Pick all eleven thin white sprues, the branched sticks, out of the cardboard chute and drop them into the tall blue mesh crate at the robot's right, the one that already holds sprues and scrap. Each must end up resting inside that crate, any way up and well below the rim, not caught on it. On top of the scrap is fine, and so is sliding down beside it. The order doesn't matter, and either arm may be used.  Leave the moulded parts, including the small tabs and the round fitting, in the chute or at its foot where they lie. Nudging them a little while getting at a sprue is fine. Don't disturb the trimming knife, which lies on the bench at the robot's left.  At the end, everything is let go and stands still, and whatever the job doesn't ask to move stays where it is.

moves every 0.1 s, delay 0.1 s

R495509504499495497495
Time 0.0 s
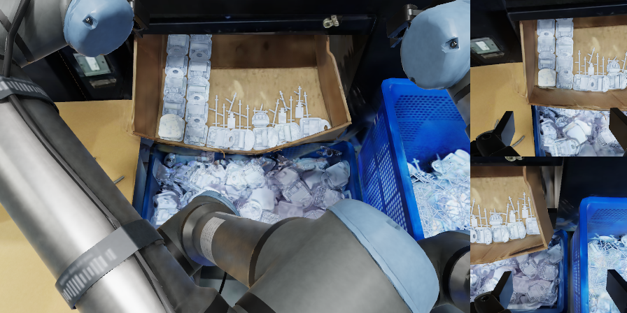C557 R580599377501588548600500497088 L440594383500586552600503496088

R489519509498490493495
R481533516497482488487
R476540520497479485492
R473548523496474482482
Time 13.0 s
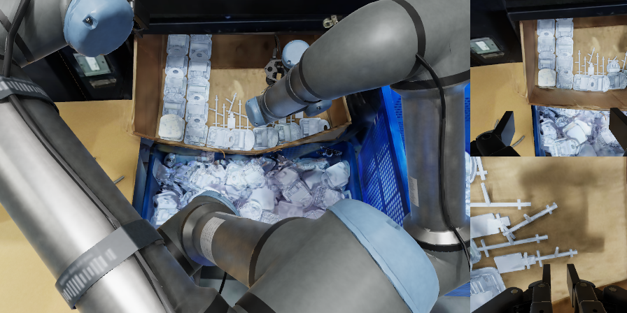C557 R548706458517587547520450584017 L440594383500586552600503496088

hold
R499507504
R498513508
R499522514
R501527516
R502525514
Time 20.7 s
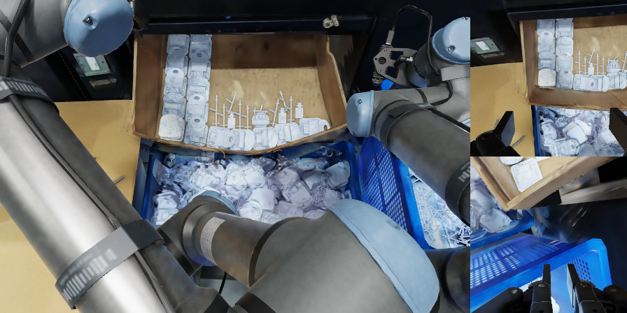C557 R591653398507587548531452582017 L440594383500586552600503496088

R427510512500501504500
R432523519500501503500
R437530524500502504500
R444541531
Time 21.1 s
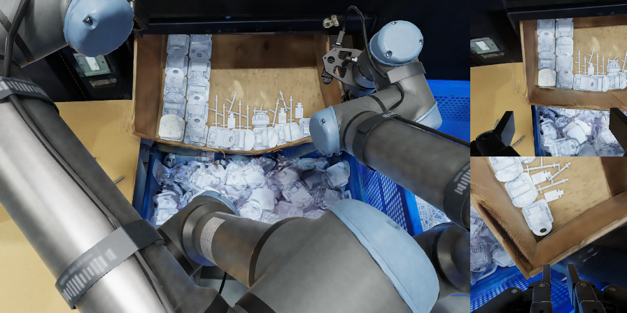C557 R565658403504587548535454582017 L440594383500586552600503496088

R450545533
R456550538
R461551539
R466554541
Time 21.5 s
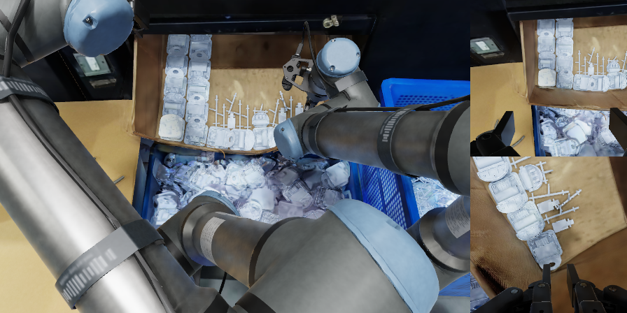C557 R547675415502588548536454581017 L440594383500586552600503496088

R469555541
R472556541
R474558542
R479552538
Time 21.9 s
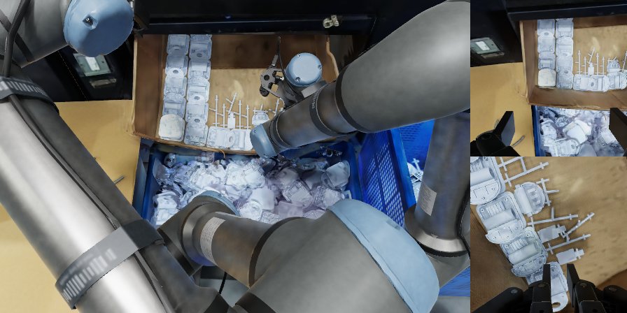C557 R535695430502588548536454581017 L440594383500586552600503496088

R483545533
R488533524
R492526519
R495516512
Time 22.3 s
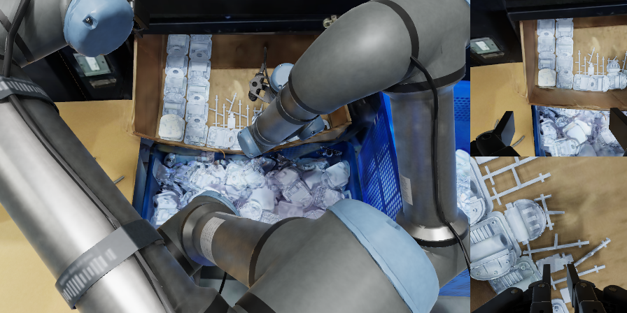C557 R529711441503588548536454581017 L440594383500586552600503496088

R497510508
R499504503
R500502502
R500500501
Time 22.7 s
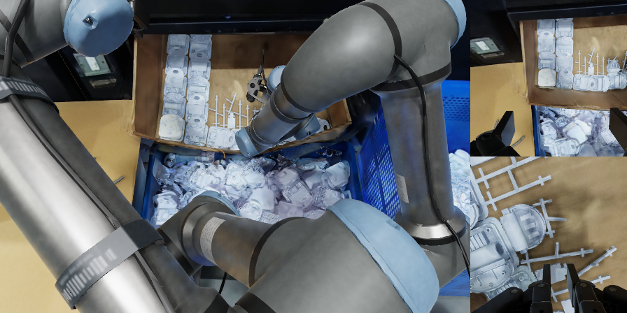C557 R528714443503588548536454581017 L440594383500586552600503496088

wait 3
R498506505
R496511509
R495521515
R496526517
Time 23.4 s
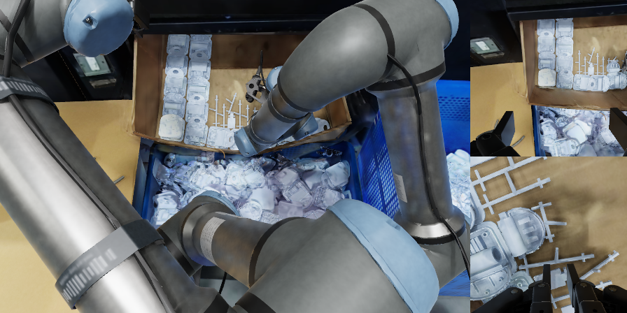C557 R527717446502588548536454581017 L440594383500586552600503496088

R498525515
R500519511
R501511506
R501507504
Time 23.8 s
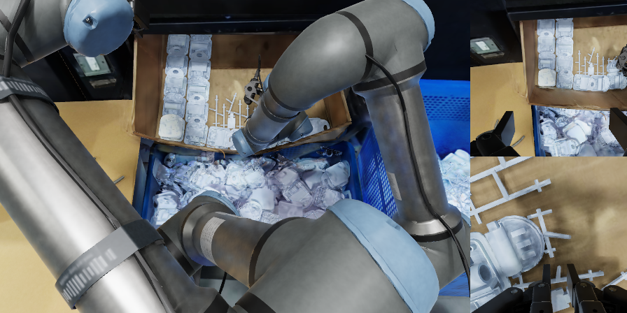C557 R526725450502588548536454581017 L440594383500586552600503496088

R500503501500500500483
R500502501500500500483
R500501500500500500484
hold
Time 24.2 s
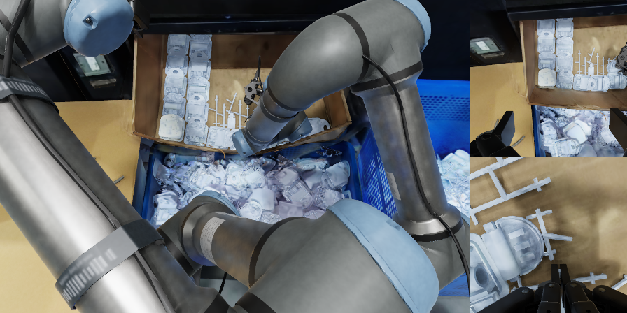C557 R526726451502588548536454581003 L440594383500586552600503496088

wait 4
R500496498
R500491496
R499482492
R498476490
R498471488
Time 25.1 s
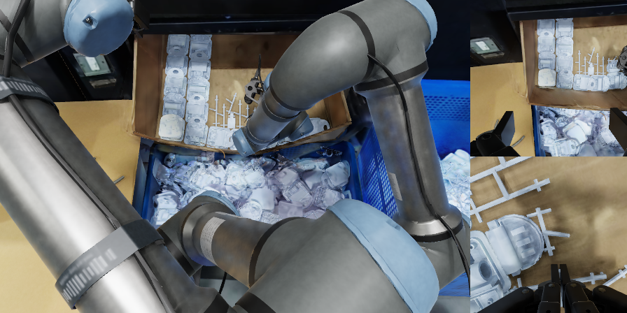C557 R526722449502588548536454581003 L440594383500586552600503496088

R499470487
R499480491
R500491496
hold
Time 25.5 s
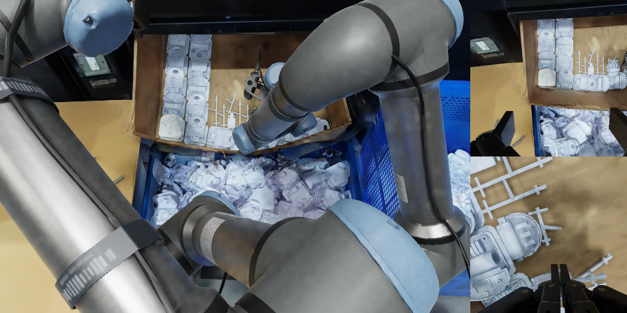C557 R526714446502588548536454581003 L440594383500586552600503496088

hold
R503490492
R507481485
R512466474
R515458469
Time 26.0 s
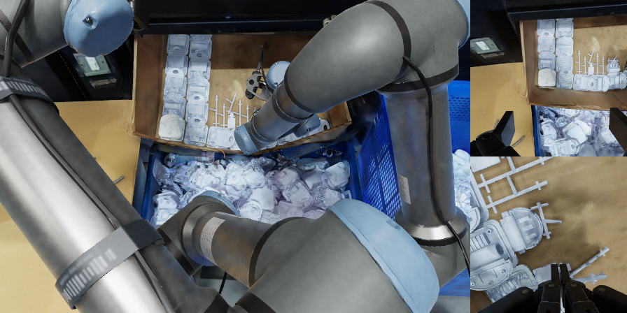C557 R527709442503588548536454581003 L440594383500586552600503496088

R520448461
R524445458
R528443455
R530443457
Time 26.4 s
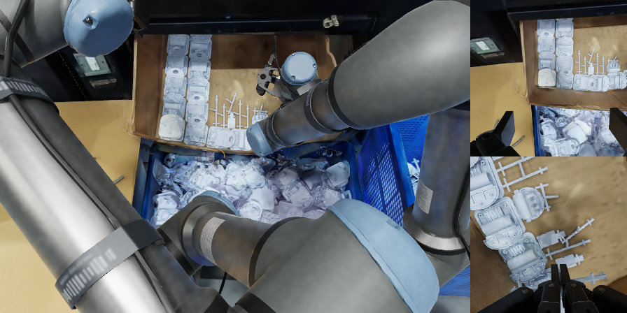C557 R535691428503588548536454581003 L440594383500586552600503496088

R534445458
R538446458
R544450460
R547452462
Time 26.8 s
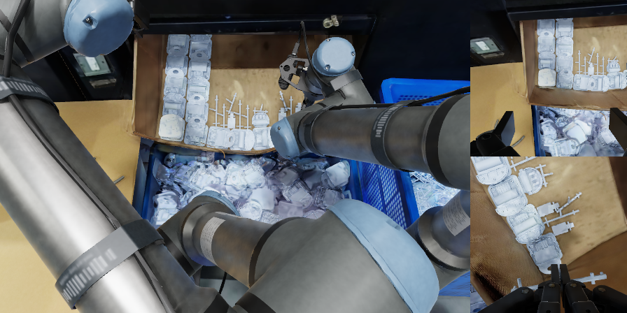C557 R549671413503588548536454581003 L440594383500586552600503496088

R555459466500499498498
R560463469500498497498
R568475477500498497498
R572483483500498498498
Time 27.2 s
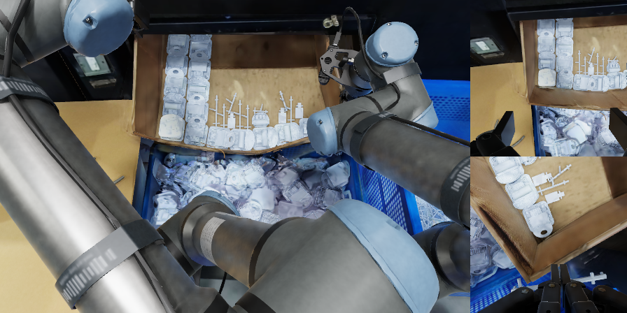C557 R569656401504587548534453582003 L440594383500586552600503496088

R576494489500498497498
R576499492500498497498
R575510492500498497498
R575516492500498497498
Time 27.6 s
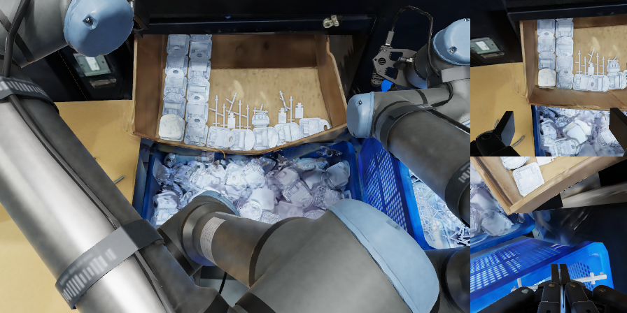C557 R597654398506587548530452583003 L440594383500586552600503496088

R571527489
R568533489
R555536488
R545535489
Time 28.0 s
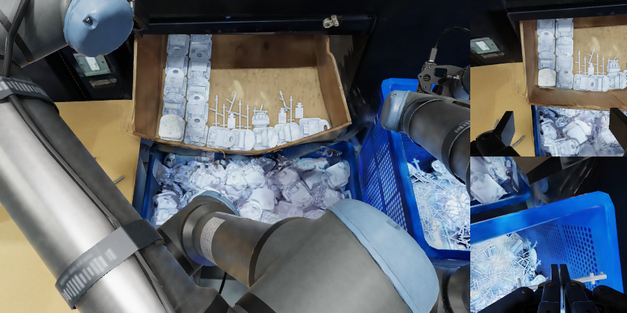C557 R623664394507587548528452583003 L440594383500586552600503496088

R529528492
R521524494
R511514496500500500515
R506508497500500500515
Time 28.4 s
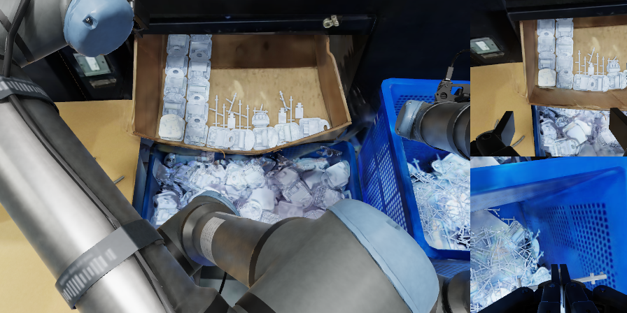C557 R634674392507587548528452583003 L440594383500586552600503496088

R502503499500500500514
hold
hold
hold
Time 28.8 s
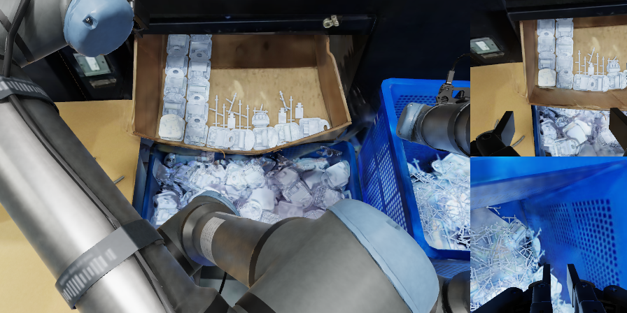C557 R635676392507587548528452583017 L440594383500586552600503496088

hold
hold
R492490502
R484481505
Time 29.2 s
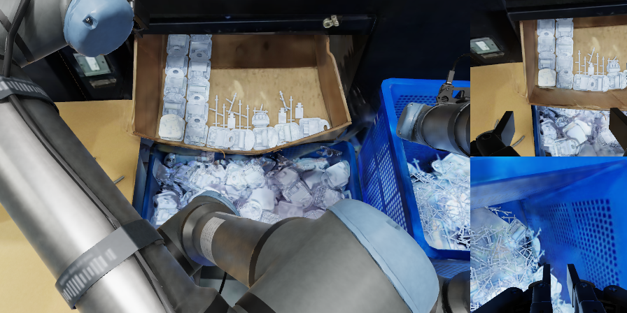C557 R635675392507587548528452583017 L440594383500586552600503496088

R469468509
R461463510
R448462511
R441465511
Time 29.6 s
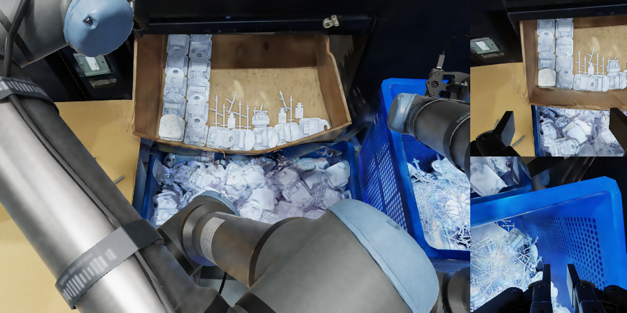C557 R623664394507587548528452583017 L440594383500586552600503496088

R434473511
R432479509499499498500
R430488507499498497500
R428493506499498497500
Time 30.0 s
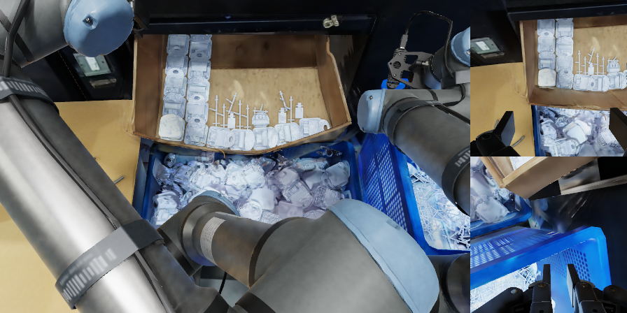C557 R599655398508587548527452583017 L440594383500586552600503496088

R429502507500498497500
R429506509500498497500
R434518515500498497500
R438526522499498497500
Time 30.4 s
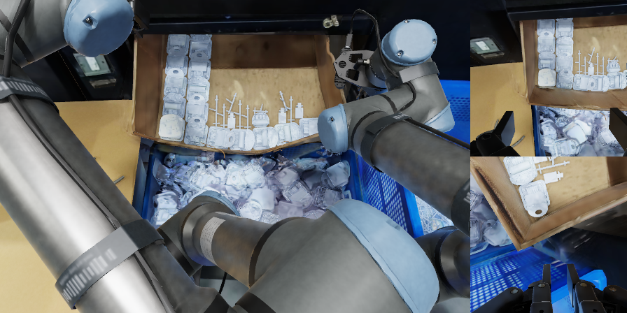C557 R573655400510587548522451584017 L440594383500586552600503496088

R449538530499498498500
R455542535
R465549539
R469551541
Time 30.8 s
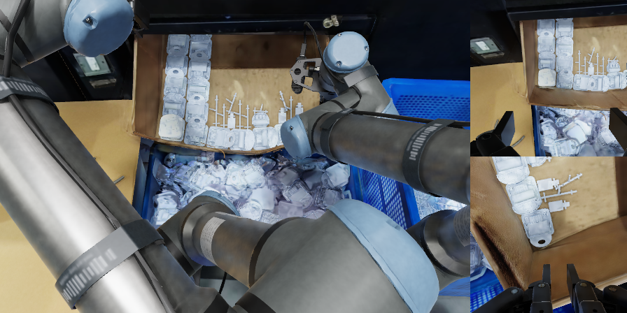C557 R554668411511587548520451585017 L440594383500586552600503496088

R477554542
R481554542
R486556543
R489556544
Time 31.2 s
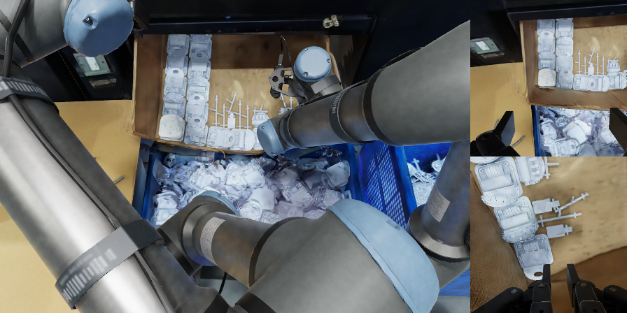C557 R545688426511587548520451585017 L440594383500586552600503496088

R492551539
R494545534
R497533525
R498527521
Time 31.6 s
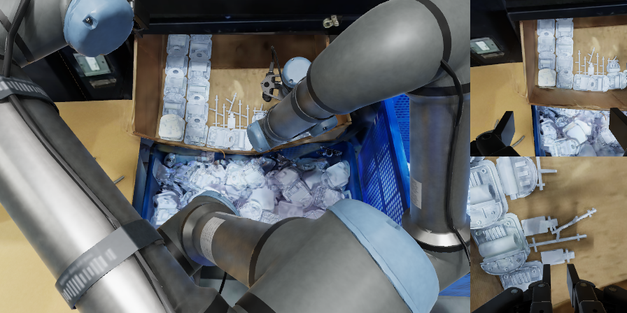C557 R542706440511587548520451585017 L440594383500586552600503496088

R499516512
R499511508
R500504502
R500502501
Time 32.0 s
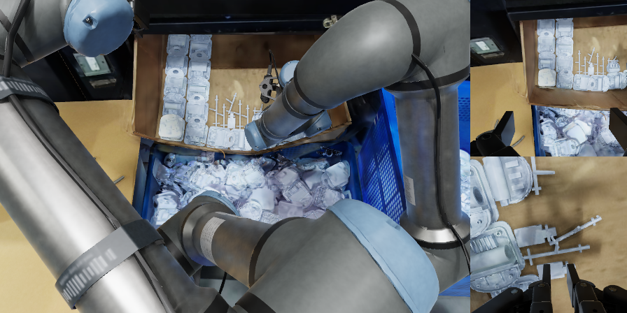C557 R541712445511587548520451585017 L440594383500586552600503496088

hold
hold
R499507504
R498513508
R498522514500501500500
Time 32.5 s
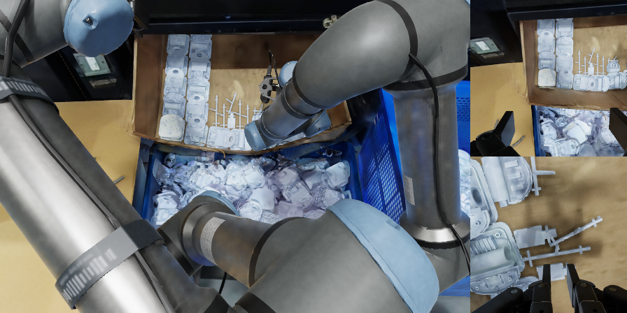C557 R541713446511587548520451585017 L440594383500586552600503496088

R499526515
R501524514
R502518510
R502510506
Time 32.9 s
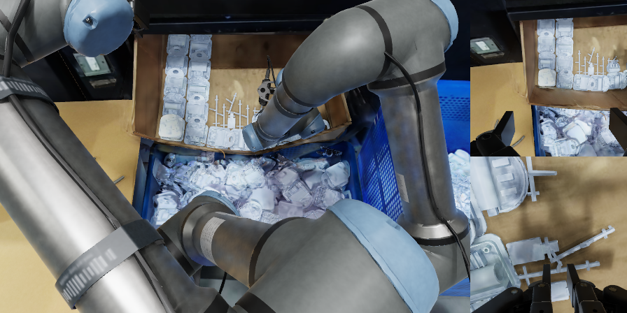C557 R541722451511587548520451585017 L440594383500586552600503496088

R501506504
R500502502500500500483
R500501501500500500483
R500500500500500500485
